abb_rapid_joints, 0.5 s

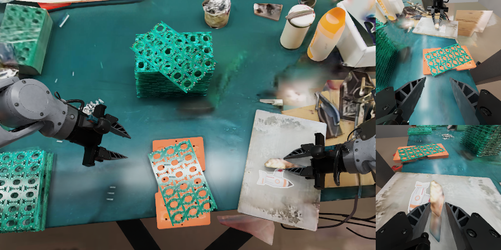R joints -15 -40 -50 -54 67 -40 51, 379 -274 27, 4 73 -68, 100 -5 1, 28. L joints 29 -20 -1 -103 -36 11 -47, 342 143 124, 3 -64 -77, -100 -4 0, 49. Camera 101 -39 858, 40 5 -92, 12 -99 0
T_ROB_R: MoveAbsJ [-15.1,-39.8,-49.5,-54.2,67.0,-39.8,51.1], vmax, fine, tool0;
T_ROB_R: g_MoveTo 28.3;
T_ROB_L: MoveAbsJ [29.2,-20.2,-0.8,-102.8,-36.4,10.6,-46.6], vmax, fine, tool0;
T_ROB_L: g_MoveTo 48.8;

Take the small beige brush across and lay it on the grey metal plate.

T_ROB_R: MoveAbsJ [-15.2,-39.5,-49.4,-54.4,66.8,-39.5,50.8], vmax, fine, tool0;
T_ROB_R: g_MoveTo 15.8;
T_ROB_L: g_MoveTo 49.1;
